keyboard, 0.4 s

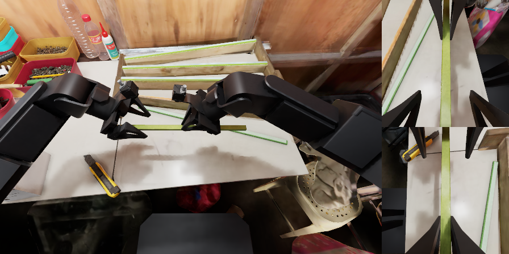R -12 387 239, -65 76 0, 0 1 100, 13. L -122 382 240, 72 69 -2, 1 -3 -100, 65. Base. Camera 535, 0 85 52, 100 0 0

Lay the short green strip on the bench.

R> x13 L> a24 r37 w10 i1 q11 j1
